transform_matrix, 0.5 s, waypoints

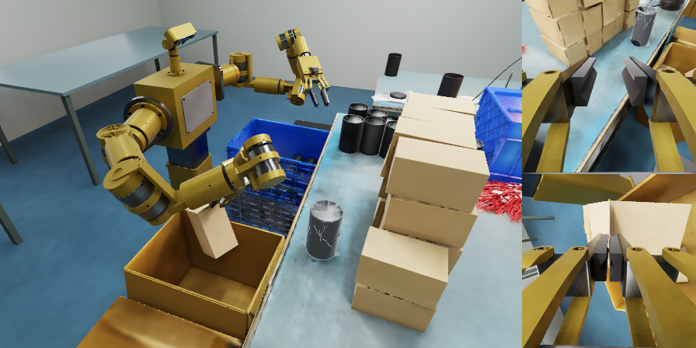R 289 -394 97, -51 29 -81, 71 -38 -59, 2. L 514 112 272, 48 -72 -50, -84 -55 0, 29. Camera 695 -1071 736, -28 78 -56, 94 34 0
right matrix: 0.479 0.714 -0.512 0.289 0.878 -0.378 0.294 -0.394 0.016 -0.590 -0.807 0.097; gripper: 0.002
left matrix: 0.273 -0.836 0.476 0.514 -0.418 -0.548 -0.724 0.112 0.867 -0.001 -0.499 0.272; gripper: 0.029

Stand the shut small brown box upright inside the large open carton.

right matrix: 0.218 0.748 -0.627 0.252 0.976 -0.166 0.141 -0.408 0.002 -0.643 -0.766 0.058; gripper: 0.001
left matrix: 0.274 -0.836 0.476 0.515 -0.417 -0.549 -0.724 0.112 0.867 0.000 -0.499 0.272
